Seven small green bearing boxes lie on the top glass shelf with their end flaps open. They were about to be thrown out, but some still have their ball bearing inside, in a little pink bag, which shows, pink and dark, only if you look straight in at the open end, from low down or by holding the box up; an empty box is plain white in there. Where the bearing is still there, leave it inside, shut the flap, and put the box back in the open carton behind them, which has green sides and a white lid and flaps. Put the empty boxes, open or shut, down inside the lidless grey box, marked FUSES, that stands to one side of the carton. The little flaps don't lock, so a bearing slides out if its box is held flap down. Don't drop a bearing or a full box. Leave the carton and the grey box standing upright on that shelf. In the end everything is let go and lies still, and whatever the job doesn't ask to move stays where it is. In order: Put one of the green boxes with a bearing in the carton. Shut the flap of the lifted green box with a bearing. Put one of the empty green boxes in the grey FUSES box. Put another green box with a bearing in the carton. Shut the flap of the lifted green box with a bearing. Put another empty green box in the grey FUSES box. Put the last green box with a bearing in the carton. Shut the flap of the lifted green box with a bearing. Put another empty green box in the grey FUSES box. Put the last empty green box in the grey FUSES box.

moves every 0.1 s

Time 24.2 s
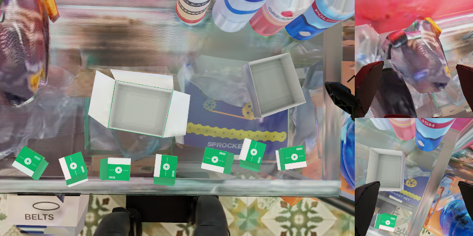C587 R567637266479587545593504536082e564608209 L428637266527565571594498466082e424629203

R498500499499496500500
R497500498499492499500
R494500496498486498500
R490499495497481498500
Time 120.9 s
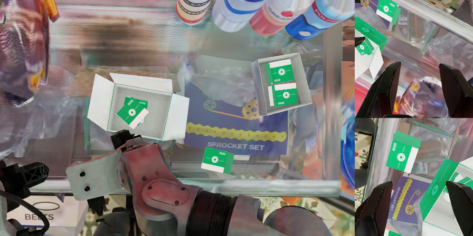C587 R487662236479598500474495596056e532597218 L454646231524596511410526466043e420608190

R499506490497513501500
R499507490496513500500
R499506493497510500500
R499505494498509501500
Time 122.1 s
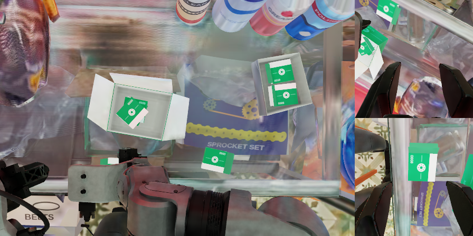C587 R486666229477597497502504600056e532601220 L454646231524596511409526467043e420608190

R500499504
R500500504
R500500503
R500500504
R500501503
R500501503
R501500503
R501501503
R500501503
R500500503
R501500503
R501500503
R501500503
R501500503
R501500503
R501500503
R501500503
R501500503
R501500503
R500501503
R500501503
R501500503
R499506504
R498512504501501500500
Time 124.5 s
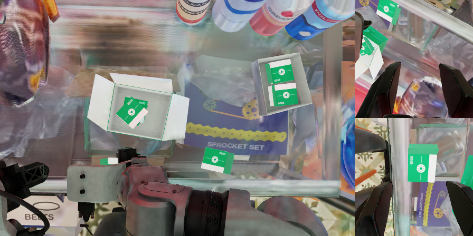C587 R485667229477597497502503600056e531602220 L454646231524596511409526467043e420608190

R495520505
R495526505
R495524505
R497520505
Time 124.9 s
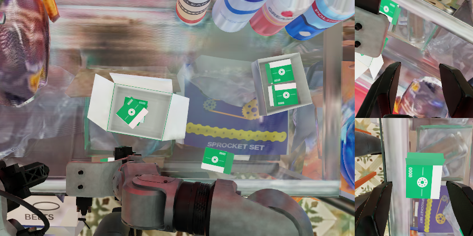C587 R483675229476597497503504600056e529607222 L454646231524596511409526467043e420608190

R498512505
R500507504
R500503504e501506501
R501503502e502506501
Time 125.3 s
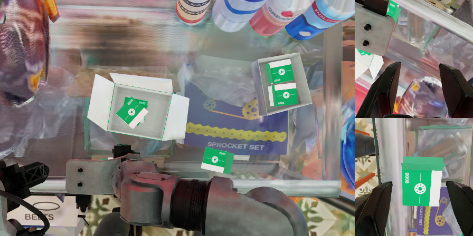C587 R483676230476597498503503600056e528609222 L454646231524596511409526467043e420608190

R501502502502501500471
R501502501501500499471
R501501499500500500484
R501501499500500500491
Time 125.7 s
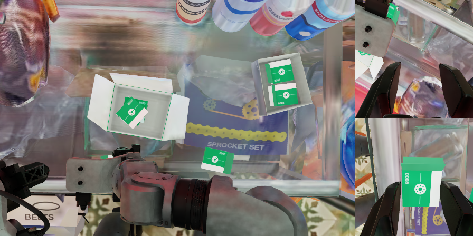C587 R483677231476597500504501600037e529610222 L454646231524596511409526467043e420608190

R500501499500500500491
R500501499500500500491
hold
hold
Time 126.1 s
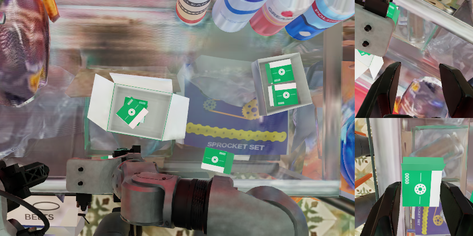C587 R483677231476597500504501600037e529610222 L454646231524596511409526467043e420608190

R503493499 L501500500
R505484499 L502500500500501498500
R509472500500499504490 L506500501501503494500
R511465500500498507490 L510499502503505490500
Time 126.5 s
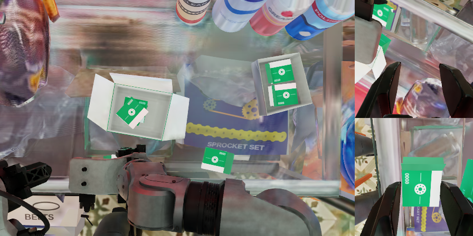C587 R486670232474596501505500600037e533607221 L455646231528595511410530469043e420608190

R511464499500498509490 L512499502504505488500
R512467501500496514490 L520499503504507485500
R516469505501496520490 L528500505504509483500
R517475509503495523490 L534500506504510481500
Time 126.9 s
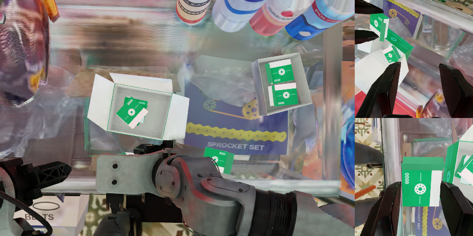C587 R492659233456590500505503600037e548603217 L464646232548587511415549479043e421608192

R514482506503494522490 L536500507504509481500
R505489503503494515490 L523499505503505487500
R502492503503495513490 L520498505504505488500
R503495503503496512490 L520498505503506486500
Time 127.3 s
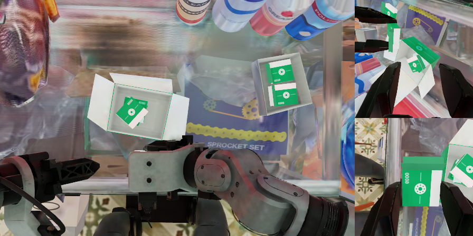C587 R495656235439579498501503600037e559606212 L474646234564576509425565487043e422608196

R505497504503498511490 L517500505503506488500
R501497502503497508490 L515499504503506488500
R500497502502498505490 L513498504502505488500
R501497502501498504490 L511498504502505489500
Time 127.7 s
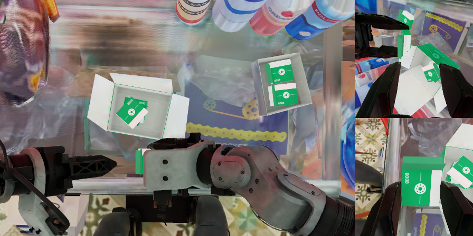C587 R496655235432573498499502600037e563608210 L480647235576565504435576493043e423610200

R501498502501499503490 L508498503502504491500
R501499502 L507498502502504492500
R500499502 L506498503502503492500
R500499502 L507498503501504491500
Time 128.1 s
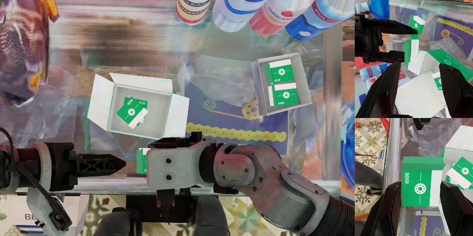C587 R496655235431572497498502600037e563609210 L484647235582557500443582497043e425612203

L504498503501503493500
L503498502502502495500
L502497502502502496500
L502498501501501497500
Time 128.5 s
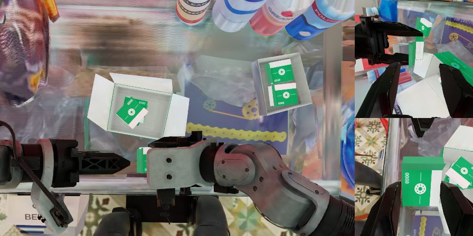C587 R496655236431572498498502600037e563609210 L486647236586551497449586499043e426613205

L500498502
L499499501
L498499501
L498499501
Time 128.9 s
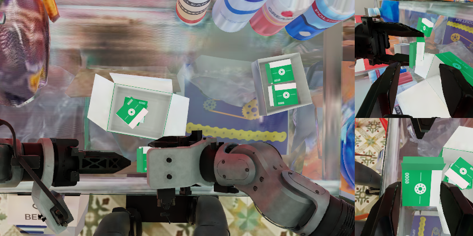C587 R496655236430572498498501600037e563608209 L486647236587550497450587498043e426614205

L499499501
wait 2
R505499502501500497490
R510497505502499494490 L499499501
R523495512503499490490
R533494517504499487490
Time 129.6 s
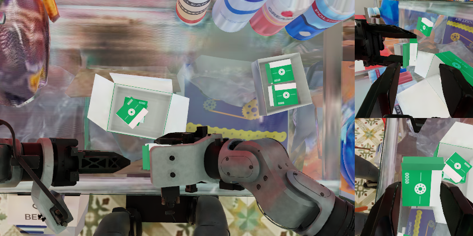C587 R500653238436576498496498600037e563607209 L486647236587550498450587498043e426614205

R529496515504500489490
R530498516503500490490
R534499518503499490490
R539497522504499490490
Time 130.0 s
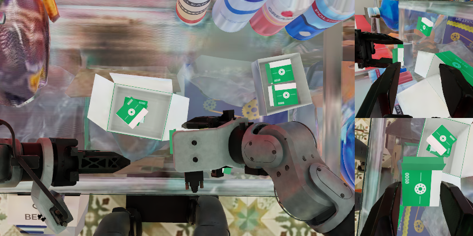C587 R511652244445583501493495600037e564605208 L486647236587550498450587499043e426614205

R529498516504499492490
R530500516504499492490
R533501517504499492490
R539502521505499491490
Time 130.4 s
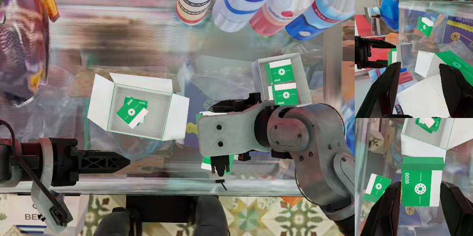C587 R521652250453588504490491599037e564605207 L486647236587550498450587499043e426614205

R530502515504499493490
R530505515504499493490
R533507517504499492490
R539509520505499490490
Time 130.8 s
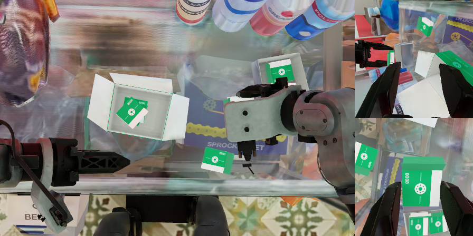C587 R532653256460591507487487598037e564606208 L486647236587550498450587499043e426614205

R528507515504499493490
R528508514504498492490
R532509516505497491490
R536510519506497490490
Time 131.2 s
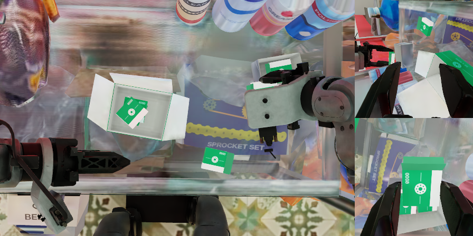C587 R541656261467594511483483597037e563608209 L486647236587550498450587499043e426614205

R536510518507497489490
R534509516508497488490
R525511511506498491490
R516514507504498494490
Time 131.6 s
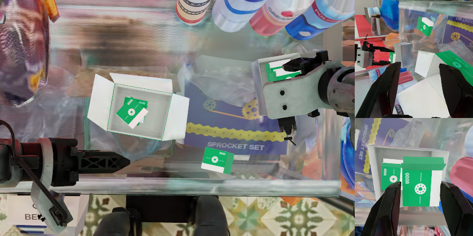C587 R551659267478596518477477595037e561611212 L486647236587550498450587499043e426614205

R509518503502499497490
R506520502
R504520501
R503519501
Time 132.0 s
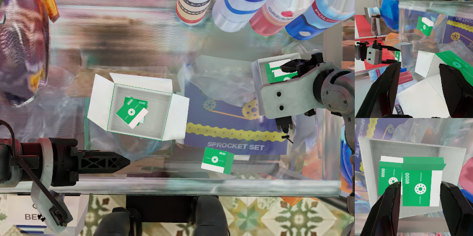C587 R553667268479596519475476594037e561615213 L486647236587550498450587499043e426614205

R503514501
R503510501
R503505501
R504504500
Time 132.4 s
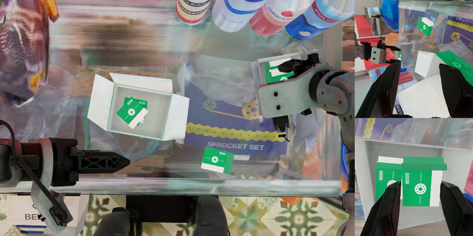C587 R552670269478596520475475593037e560616213 L486647236587550498450587499043e426614205

R504504499
R504504498
R504504498499501498514
R504504498499501498506
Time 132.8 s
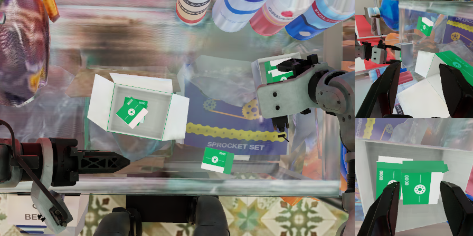C587 R552670268479596519474475594043e560617213 L486647236587550498450587499043e426614205

R504502498
R503501499
R503500500
R504500500
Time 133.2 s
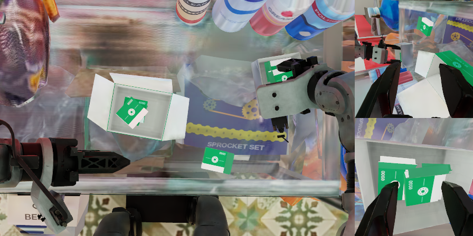C587 R552671268479596519475476594043e561617213 L486647236587550498450587499043e426614205

R504500500
R503500500
R504500500
R503497500
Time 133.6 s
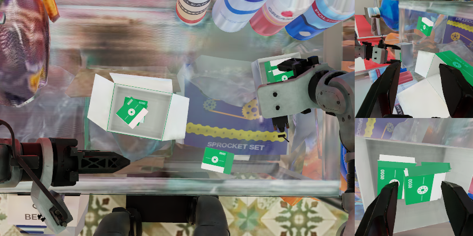C587 R553671268479596519475476594043e561616213 L486647236587550498450587499042e426614205

R502495499
R500482498
R500470498
R498470496499502499500
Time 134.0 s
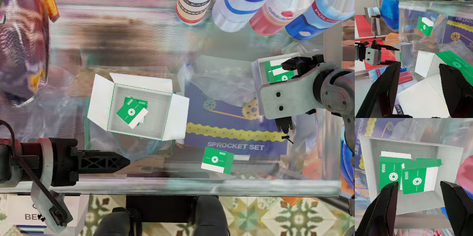C587 R553664268481596519474476594043e562613212 L486647236587550498450587499042e426614205

R495476494498503500500
R488487486496507498500
R482495478494511496500
R475501470493512496500
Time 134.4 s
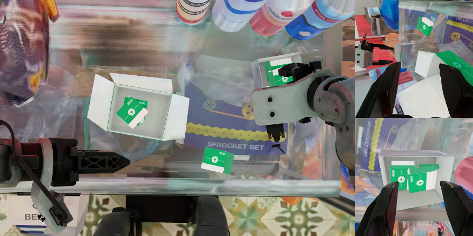C587 R548658263486597517481480596043e563607209 L486647236587550498450587499042e426614205

R473504468493512496500
R473504466493512496500
R484504477495508497500
R486505477495509497513
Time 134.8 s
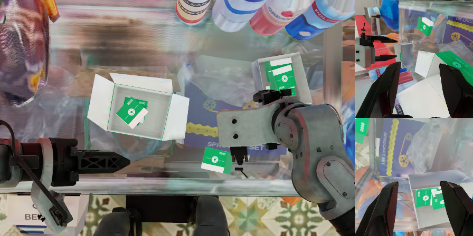C587 R540659253491599512490487599046e563603207 L486647236587550498450587499042e426614205

R482506474495510497513
R476506469495511497508
R477508470494512497500
R482508475494512497500
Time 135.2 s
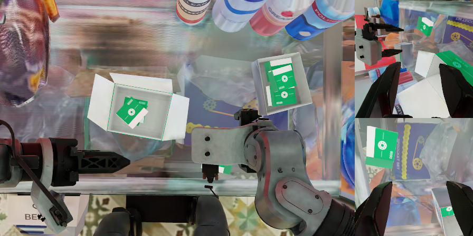C587 R532661244496600507502493600056e561602209 L486647236587550498450587499042e426614205

R486508479494511497500
R491505485496508497500
R493505487496507498500
R494505489497506498500
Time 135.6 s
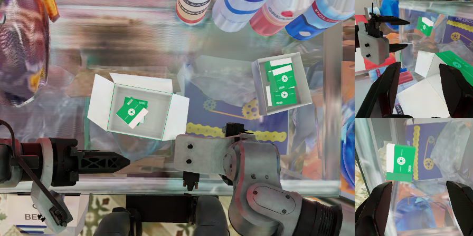C587 R528663238499600503510497599056e557603213 L486647236587550498450587499042e426614205

R495505490497506498500
R496504492497505498500
R497504493497504499500
R498503495498504499500
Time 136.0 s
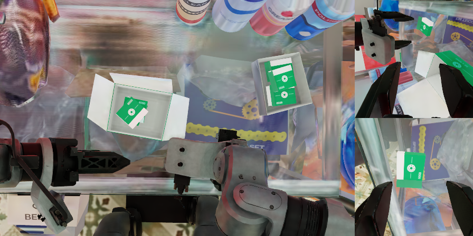C587 R525665236500600500515500599056e555604215 L486647236587550498450587499042e426614205

R498503495498504499500
R497503494498504499500
R498502495498503499500e495495501
R500501497e496493500
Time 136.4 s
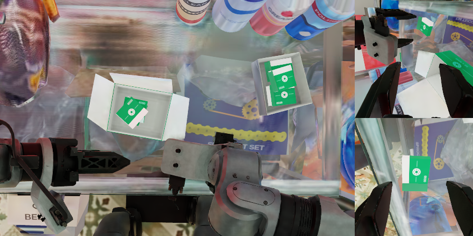C587 R524665234501600499518501598056e553605216 L486647236587550498450587499042e426614205

R502501498
R504503497
R503501499
R503501499
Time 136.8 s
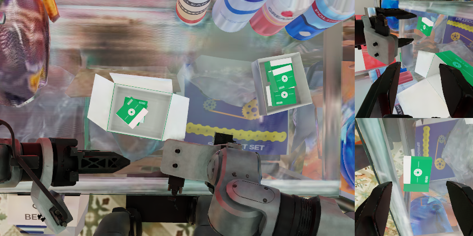C587 R524665234501600498518502598056e553604216 L486647236587550498450587499042e426614205

R503501499
R503501499
R503501499
R503501499
R503501499
R503500499
R502500500
R502500499
R502500500
R502500500
R502500500
R502500500
R502500500
R502500500
R502500500
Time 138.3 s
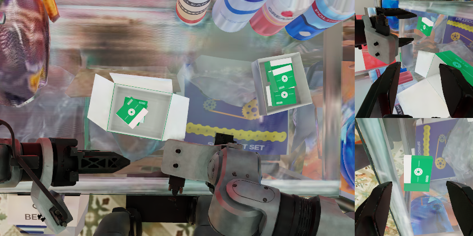C587 R524666234501600497519502598056e553604216 L486647236587550498450587499042e426614205

hold
hold
hold
hold
R501506500 L500500498503504500500
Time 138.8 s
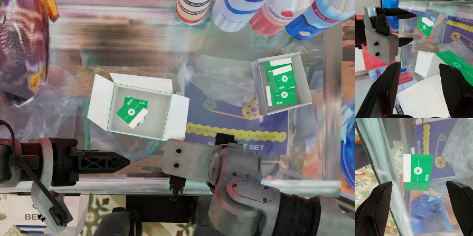C587 R525666234502600497519502598056e553604216 L486647236587550498450587500042e426614205

R501512499500501500500 L501500497505507499500
R500521499 L501501495508511499500
R498525499 L501501495509513499500
R497522501e497508504 L500501496508510499500
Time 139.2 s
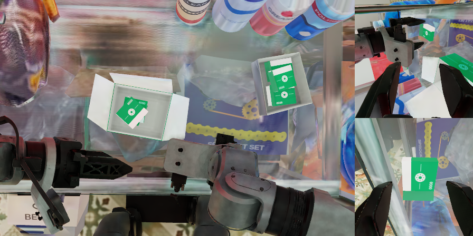C587 R525673233502600497520502598056e553608217 L487647234587548491453587513042e427615207

R497517501e496504503 L499501498505507500500
R499512499 L499501499502503500500
R498508498
R498504499
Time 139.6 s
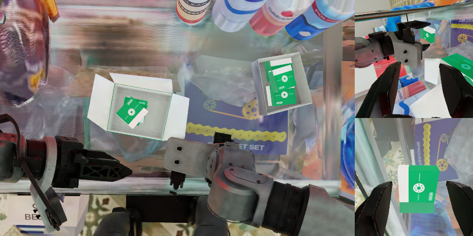C587 R525676234502600498520502598056e553609217 L487647234587548488454587518042e428616208

R498502498
R499502498499500500471
R499502498499500500471
R499502498499500500484
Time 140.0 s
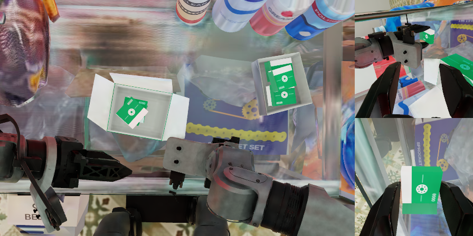C587 R525676234502600498520502598038e553609217 L487647234587549488454587518042e428616208

R499502498500500500490
R499502498500500500490
R498501498499500500490
R498501498
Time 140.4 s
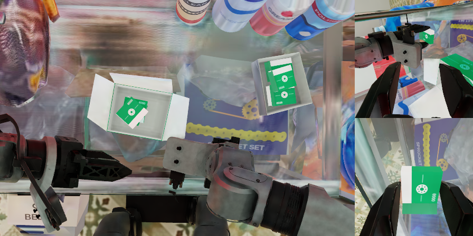C587 R525676234502600498521501598038e553609217 L487647234587549488454587518042e428616208

R498502498
R499492499
R499482499
R498471499500493499490
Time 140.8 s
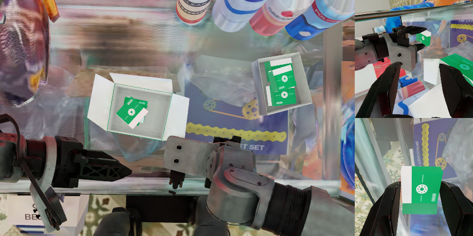C587 R525672234502600498521501598038e552606217 L487647234587549488454587518042e428616208

R497467497499487498490
R498476498499481497490
R498488498499478496490
R496496498499476495490
